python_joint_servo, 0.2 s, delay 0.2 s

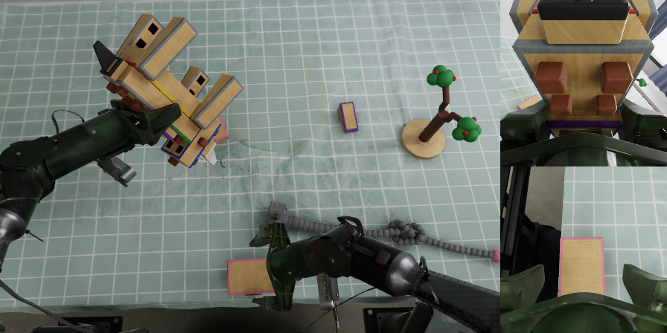R joints 54 76 -36 35 34 116, 113 -32 84, 0 51 -86, 100 2 0, 92. L joints -2 79 -51 -89 49 -108, 355 121 260, 60 -75 -28, -56 -64 53, 63. Camera 3 -12 856, 38 -1 -93, -3 -100 0
right.servo_j([0.935, 1.329, -0.633, 0.605, 0.594, 2.031])
right.gripper.move(0.092)
left.servo_j([-0.033, 1.372, -0.898, -1.553, 0.850, -1.886])
left.gripper.move(0.063)

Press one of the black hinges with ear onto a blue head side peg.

right.servo_j([0.932, 1.339, -0.637, 0.598, 0.605, 2.033])
left.servo_j([-0.041, 1.358, -0.888, -1.572, 0.916, -1.889])
left.gripper.move(0.022)
